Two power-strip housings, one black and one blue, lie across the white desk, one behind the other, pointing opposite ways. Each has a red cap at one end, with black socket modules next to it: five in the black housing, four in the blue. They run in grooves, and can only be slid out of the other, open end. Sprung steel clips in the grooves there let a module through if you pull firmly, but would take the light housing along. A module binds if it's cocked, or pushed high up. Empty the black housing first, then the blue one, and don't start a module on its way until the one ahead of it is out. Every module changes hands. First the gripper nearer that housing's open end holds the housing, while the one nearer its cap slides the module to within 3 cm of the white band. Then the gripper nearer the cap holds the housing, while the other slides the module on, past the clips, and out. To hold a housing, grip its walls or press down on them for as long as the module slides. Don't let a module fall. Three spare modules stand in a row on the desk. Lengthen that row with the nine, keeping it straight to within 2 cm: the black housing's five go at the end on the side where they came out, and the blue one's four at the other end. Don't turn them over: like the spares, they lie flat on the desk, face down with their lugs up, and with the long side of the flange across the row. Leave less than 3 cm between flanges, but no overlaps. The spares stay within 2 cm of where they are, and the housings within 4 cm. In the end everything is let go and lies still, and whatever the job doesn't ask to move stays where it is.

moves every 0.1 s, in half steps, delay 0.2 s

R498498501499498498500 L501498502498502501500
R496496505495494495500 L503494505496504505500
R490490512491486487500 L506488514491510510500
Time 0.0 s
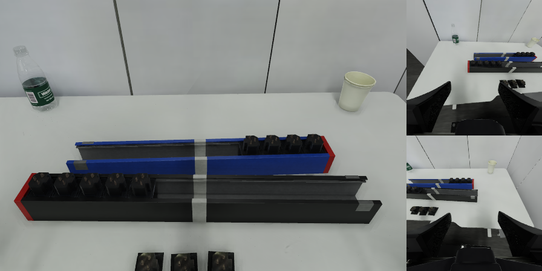C540 R574563280490558581600506508100 L426556280511555583599495490100

R485484517486480482500 L508480523488516515500
R476476529482470474500 L515474537482522520500
R471474538481462472500 L518470548479528523500
R466474549479456469500 L523470560479534523500
R466476557481456470500 L523472568479534523500
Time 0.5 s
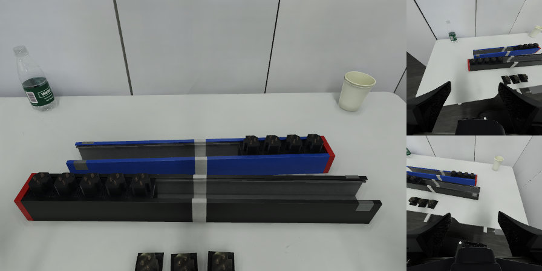C540 R572562282488567573598497519100 L427555283512565575598503482100

R466482563481454470482 L529480574482538522460
R465488567483454472482 L530486579482542522460
R460496570484450477490 L544496581482550520463
R457502573483450481500 L554502581483554518482
R455512575482448483500 L570514577483558516494
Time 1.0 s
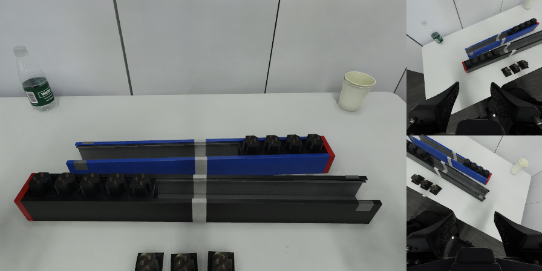C540 R566560292483581555585484550083 L432551297517579559589514456061

R454518577484448483500 L583522577484562514500
R452528576485448486500 L592532571484564514500
R452536576485448488500 L598540566484566512500
R451546574486448490500 L602550559485564510500
R451550572486448492500 L604558553485564508500
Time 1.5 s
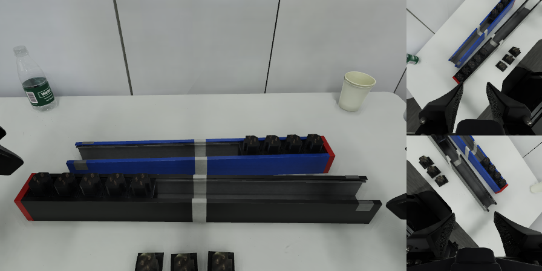C540 R558564305477591534560485579082 L446557313526590536561513422049

R452558568487452494500 L599564548487558509500
R455560564488454497500 L592570544488554507500
R459564557490458499500 L577572538488546505500
R463564552490462499500 L567572537491540504500
R469560543492468500500 L551566533491532502500
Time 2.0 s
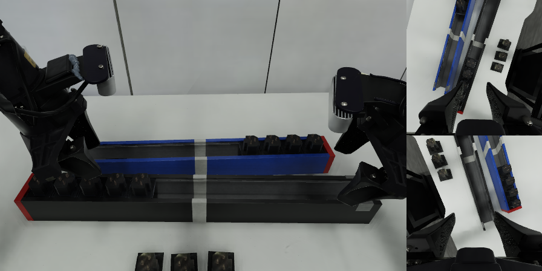C540 R550577318474596513530495595082 L464571323528595512523505403049

R473556538494472500500 L543562531491526502500
R479548532495476503500 L532552526494520500500
R482540526497480503500 L528544520494518500500
R486528519498486501500 L523530515496512499500
R489518516499490502500 L520520510499508498500
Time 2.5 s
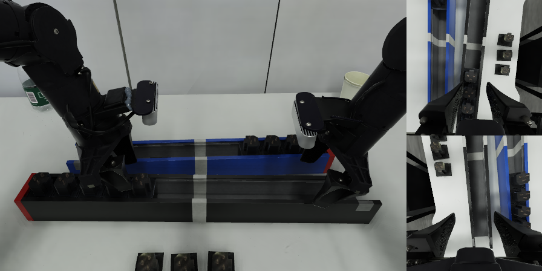C540 R545589325472596500510502600082 L472585329526597499503498400049

R492510512 L515508504
R495504509 L513502504
R496502507 L512500501
R496500507 L512500501
R496500507 L512500501
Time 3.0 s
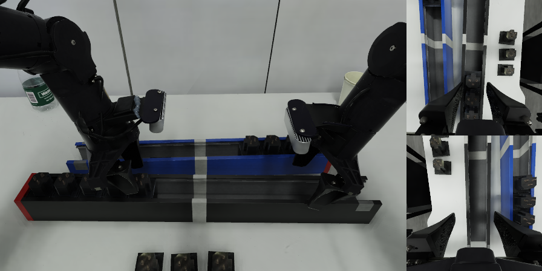C540 R544592326472596498504504600082 L473589330525597496499497400049

R496500507 L512500501
R496500507 L512500501
R496500507 L512500501
R498500506 L512500501
R499500504 L512498501
L508498500
L504500499
L504500501
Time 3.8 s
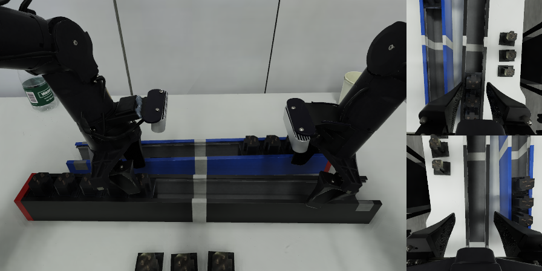C540 R543592327471596498504503600082 L474589330526596496499497400049

hold
R497500503 L504506501
R494500507 L507512504
R491504510 L509522507
R489508509 L509530507
R492522506 L505528504
R495534503 L504524499
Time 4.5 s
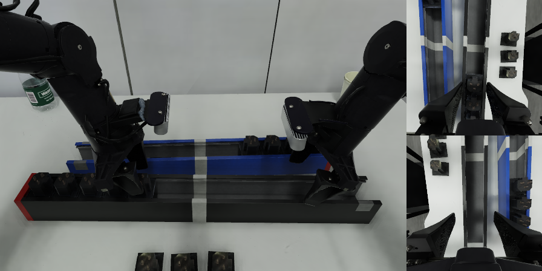C540 R543592328471596498503503600082 L475591331526596497498497400049

R498544499 L502516494
R500550494 L502510494
R500546492 L500506494
R500538494 L500504494
R500524494 L500506494
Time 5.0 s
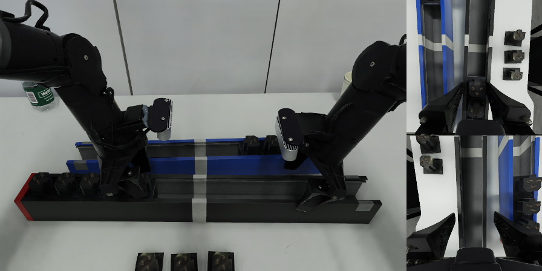C540 R542599329471596499504502600082 L476594332527596497498498400049

R500514492 L500504494
R500506492498500499469 L500504494498502501473
R500506492498500499469 L500506494498502501473
R500504492498500499482 L500504494498502499485
R500504492498500499490 L500504494498500499490
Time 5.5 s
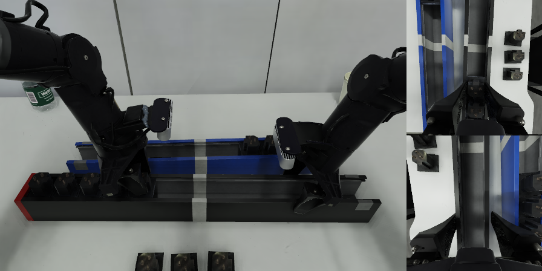C540 R542602330471596499504502600066 L476594332527596497498498400034

R502504492498500499490 L500506494498500501490
R502504492498500499490 L499506496498500501490
R500500492 L508504494
R500496492 L518504495
R500496492 L543504495
R502496492 L564504495
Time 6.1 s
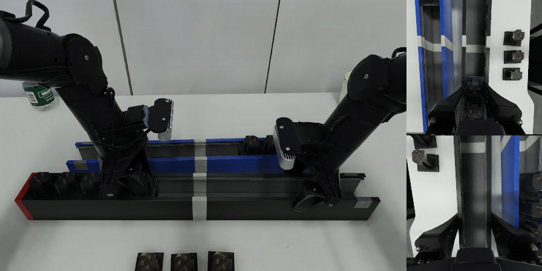C540 R542602330471596499504502600062 L477594332527596497497498400032

R502496494 L576504494
R502496494 L580504495
R502496494 L574504495
R502496494 L568502496
R502496494 L547504496
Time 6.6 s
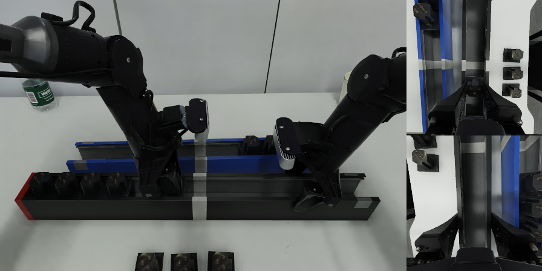C540 R542602330471596499504502600062 L491594332528596498497498400032

R502496494 L530504496
R502496494 L512504495497498503540
R502496494 L501504496497498503540
R501496496498500499521 L497500497497500503539
R501496498498498499521 L497496497499500502519
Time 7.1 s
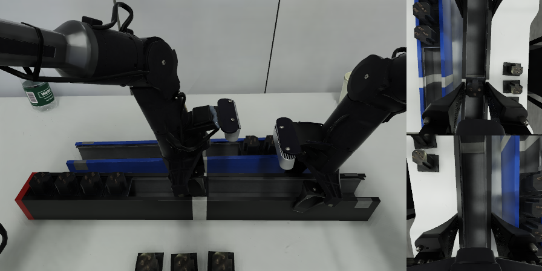C540 R542602329471596499505502600062 L500594332528596498498498400053

R501484498501498498514 L484494498499500502506
R500474500 L472494496
R489460501 L439494496
R479452502499500498500 L411492498
R449454503499500496500 L384492499
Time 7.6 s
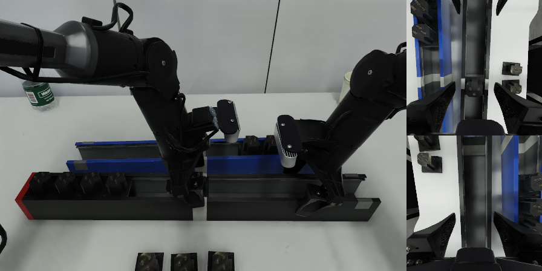C540 R542600329471596499504502600081 L499594332527596497498498400082

R427458503 L373492500
R400474501500500494500 L367494501
R385488502 L367494501
R379502502498502493467 L380494500
R378510499496502493467 L393494497
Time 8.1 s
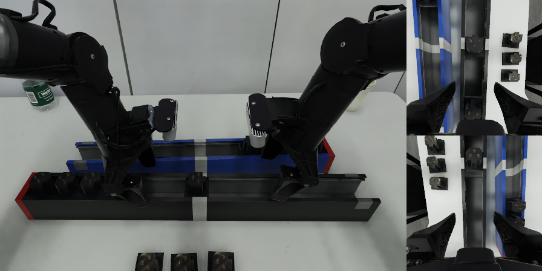C540 R528591329473596500503501600081 L475593331526596496498496400082

R388510500495502495480 L424494496
R398510501497502495500 L450496494
R427510503 L475496491
R451510503 L489496489
R477510502 L495496486
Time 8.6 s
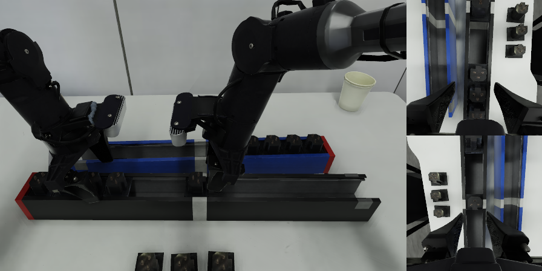C540 R504591329476597499503502600049 L457593333527596498498499400082

R491510504 L497496487
R499510504 L497496487
R501510504 L497496487
R501510504 L497496487
R501510504 L497496487
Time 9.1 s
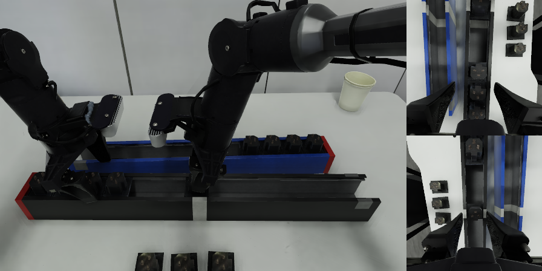C540 R500591329476597499504502600049 L457593333527596499498499400082

R501510504 L497496487
R501508502 L497496487
R501506502 L498498491
R501506504 L498500493
R501504504
R499504502
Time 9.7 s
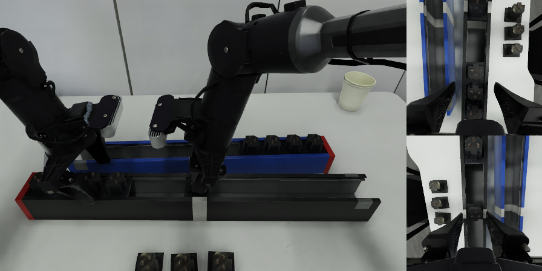C540 R500591329477597499504502600049 L457592332528596497498498400082

R499504502
R501506502
R501506502
R501506502
R501504502
R501506502
R499510502 L502510501
R497514503 L504520501
R495522503 L505536504
R496528501 L506550508
R497526503 L506548510
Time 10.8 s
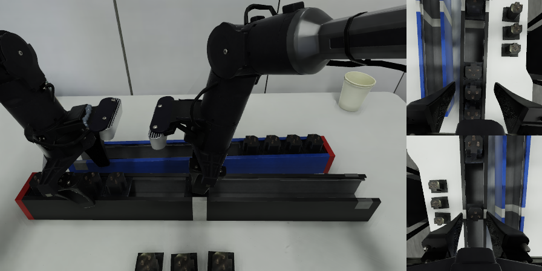C540 R500592329477597498504503600049 L457593331528596496497496400082

R497524503 L504540507
R497516503500500500472 L502526507502500501470
R498512501500500500472 L502516507501500502470
R498508501502500501485 L502512507501500502483
R498508501502500501490 L503512505499500502490
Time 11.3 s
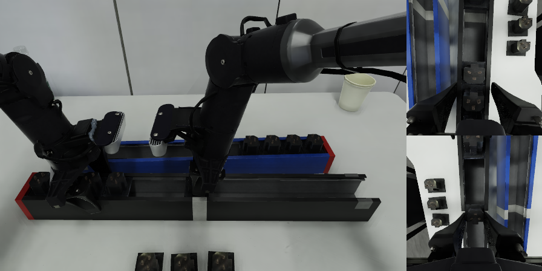C540 R500596329478598498504503600034 L457600331528596496498497400065

R498508501502500501490 L503510505499500502490
R498508501502500501490 L503510503499500502490
R508508502 L503508503
R518506501 L503504505
R549506501 L503502505
R577508498 L503502505
R612508500 L501502504
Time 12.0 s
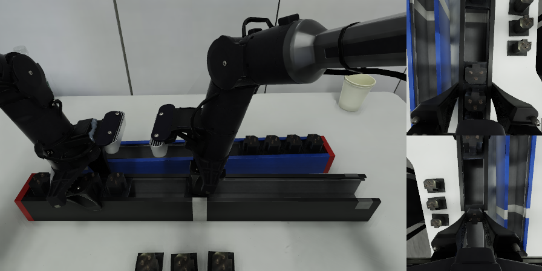C540 R500595329477597499504502600032 L457600332528596497498497400062

R640508503 L497502503
R651506502 L495502505
R648506499 L493502504
R646506499 L493502504
R642504498 L493502504
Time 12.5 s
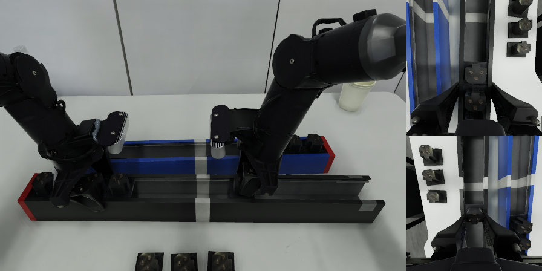C540 R522596329477597499504502600032 L458600331528596497497497400062

R636504496 L493502504
R630502496 L493502504
R620502494 L495502503
R614502494 L495502503
R604502491
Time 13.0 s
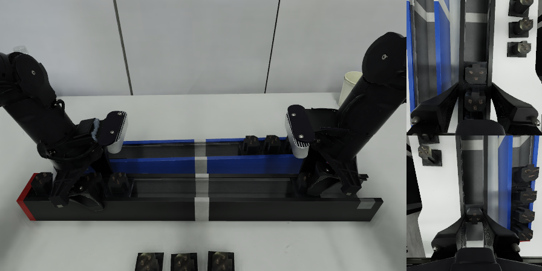C540 R549596330477597500505501600032 L458600332528596497498497400062

R598500492
R588500489
R584502490
R575502490
R571500491496496501490
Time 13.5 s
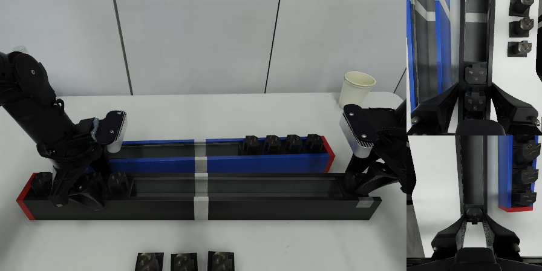C540 R569596330476597501505500600032 L458600332528596497498497400062

R562502492496496501490
R556502493494496500490
R541502493
R529500493
R516500494
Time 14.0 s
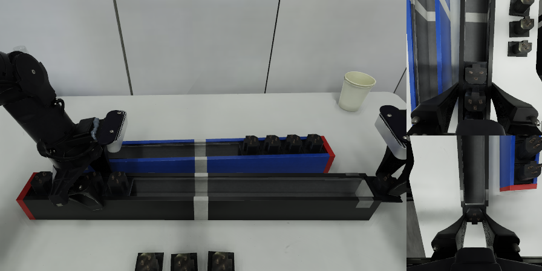C540 R582596329476597501505500600032 L457600332528596497498497400062

R507498496
R503496497
R503496497
R503496497
R503496497
R503496497
R503498497
R503498497
hold
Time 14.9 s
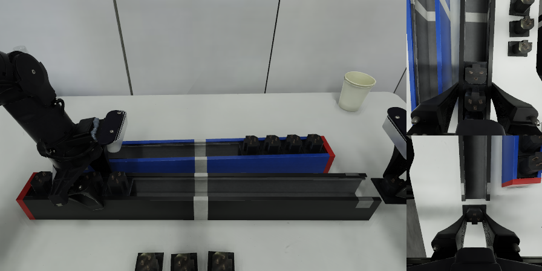C540 R584596329477597500504501600032 L457600332528596497498497400062

hold
hold
hold
hold
hold
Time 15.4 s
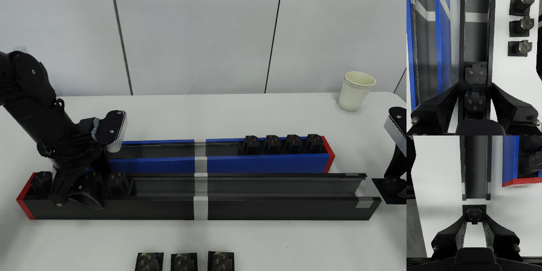C540 R584596328476597499503502600032 L457600332528596497498497400062

hold
R500492494 L498500499500500500521
R500484485 L498500499500500500521
R483470462 L500500500501500498514
R468456442 L504498499
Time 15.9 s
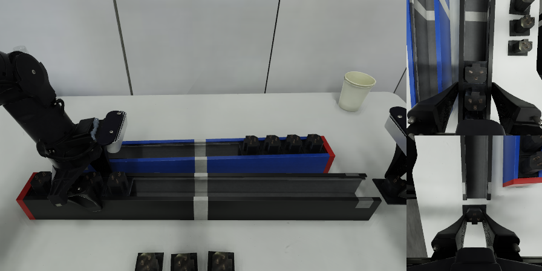C540 R584596328476597498503503600032 L457600332527596497497497400074

R426460422 L507492498
R391468412 L508486500
R362482408 L510472501
R350492411 L512458501
R347508429 L524446504
